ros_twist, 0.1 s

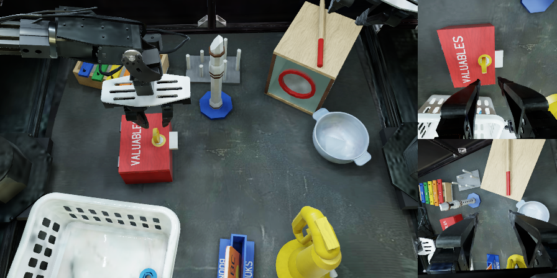R 148 -211 332, 43 24 -87, -19 -92 -35, 45. L 54 121 151, 0 -3 -100, 3 -100 3, 26. Camera -296 21 770, 45 -1 -89, -2 -100 -1

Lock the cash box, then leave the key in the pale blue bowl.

right_twist: {linear: {x: 0.000, y: 0.000, z: 0.000}, angular: {x: 0.00, y: 0.00, z: 0.00}}
right_gripper: {position: 0.045}
left_twist: {linear: {x: 0.000, y: 0.003, z: -0.001}, angular: {x: 0.00, y: 0.00, z: 0.00}}
left_gripper: {position: 0.026}
